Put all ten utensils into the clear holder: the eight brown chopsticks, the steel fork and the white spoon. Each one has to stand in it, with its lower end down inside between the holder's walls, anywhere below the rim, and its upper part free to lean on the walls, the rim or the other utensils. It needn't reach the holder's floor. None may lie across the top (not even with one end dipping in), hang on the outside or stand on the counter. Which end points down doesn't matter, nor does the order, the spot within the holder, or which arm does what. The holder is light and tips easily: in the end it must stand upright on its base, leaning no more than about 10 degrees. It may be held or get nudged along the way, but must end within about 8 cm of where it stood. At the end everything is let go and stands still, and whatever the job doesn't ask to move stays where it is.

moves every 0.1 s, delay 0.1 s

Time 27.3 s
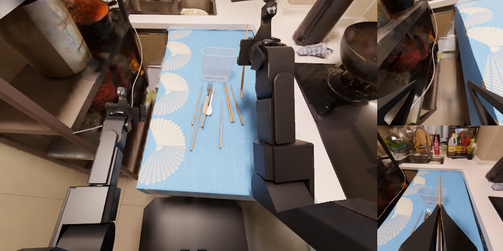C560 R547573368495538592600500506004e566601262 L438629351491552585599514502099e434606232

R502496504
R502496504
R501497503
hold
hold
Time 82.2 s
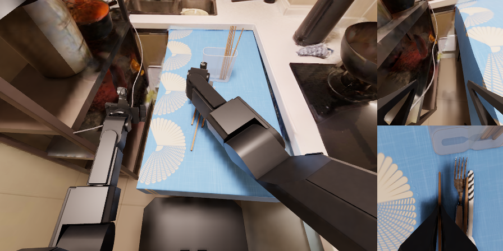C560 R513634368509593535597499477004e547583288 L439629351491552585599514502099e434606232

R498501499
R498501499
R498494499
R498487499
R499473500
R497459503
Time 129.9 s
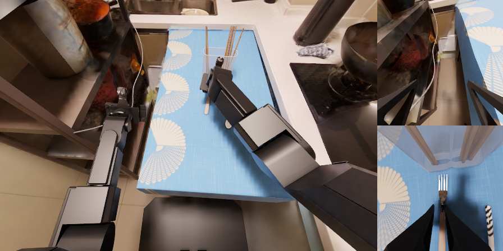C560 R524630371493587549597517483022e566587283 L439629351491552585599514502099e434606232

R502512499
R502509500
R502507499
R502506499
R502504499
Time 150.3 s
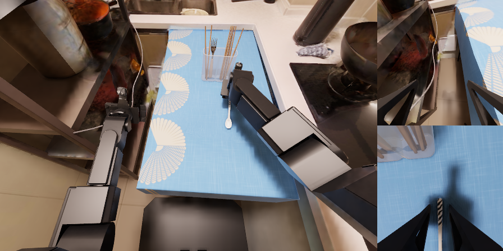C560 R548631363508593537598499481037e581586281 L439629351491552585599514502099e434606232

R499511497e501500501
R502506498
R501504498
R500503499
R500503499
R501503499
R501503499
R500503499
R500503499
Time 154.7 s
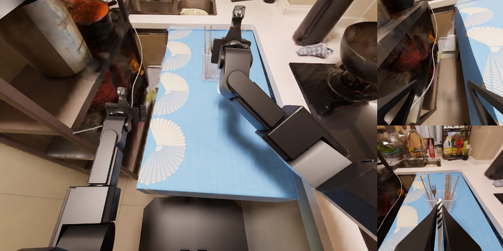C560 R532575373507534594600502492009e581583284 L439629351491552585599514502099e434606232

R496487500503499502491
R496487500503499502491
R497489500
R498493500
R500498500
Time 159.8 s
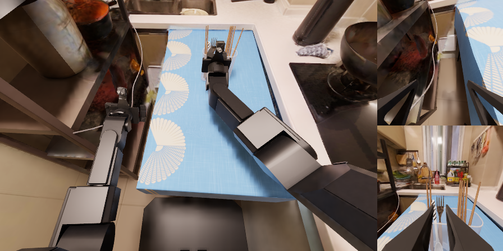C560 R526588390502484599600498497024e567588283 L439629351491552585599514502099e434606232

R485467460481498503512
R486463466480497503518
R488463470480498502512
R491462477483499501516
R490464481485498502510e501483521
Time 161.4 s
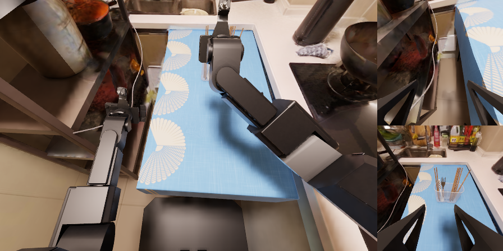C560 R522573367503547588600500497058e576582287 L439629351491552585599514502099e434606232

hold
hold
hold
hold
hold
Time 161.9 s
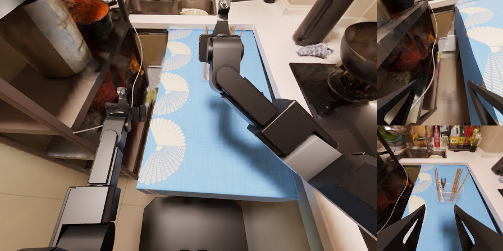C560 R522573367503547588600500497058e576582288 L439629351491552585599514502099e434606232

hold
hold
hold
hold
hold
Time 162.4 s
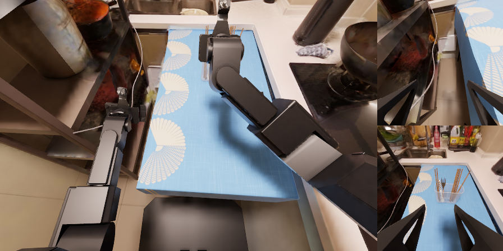C560 R522573367503547588600500497058e576581288 L439629351491552585599514502099e434606232

hold
hold
hold
hold
hold
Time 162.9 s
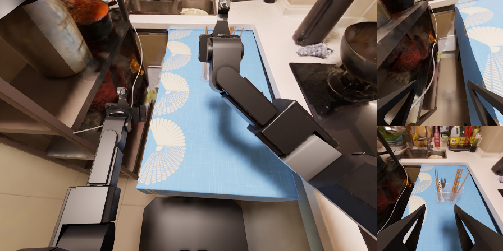C560 R522573367503547588600500497058e576581288 L439629351491552585599514502099e434606232

done
